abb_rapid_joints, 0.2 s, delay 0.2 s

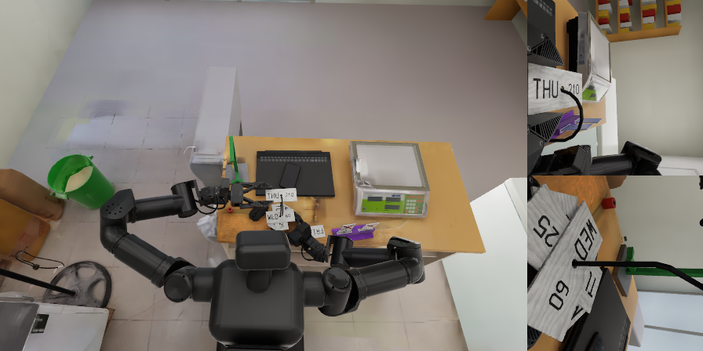R joints 109 -108 -52 -133 -45 -19 -30, 341 -65 16, 67 67 -31, 71 -71 0, 90. L joints 66 118 45 -126 73 -23 -17, 364 -28 215, 11 -98 -13, -99 -10 -8, 55. Camera -115 -23 1255, 48 2 -88, 4 -100 0
T_ROB_R: MoveAbsJ [108.6,-107.6,-52.3,-132.5,-45.5,-19.3,-30.3], vmax, fine, tool0;
T_ROB_R: g_MoveTo 90.1;
T_ROB_L: MoveAbsJ [66.0,118.4,45.3,-126.4,72.6,-22.6,-16.9], vmax, fine, tool0;
T_ROB_L: g_MoveTo 55.0;

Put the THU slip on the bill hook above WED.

T_ROB_R: g_MoveTo 69.0;
T_ROB_L: MoveAbsJ [66.7,118.8,43.9,-129.2,98.6,-13.6,-22.3], vmax, fine, tool0;
T_ROB_L: g_MoveTo 44.4;
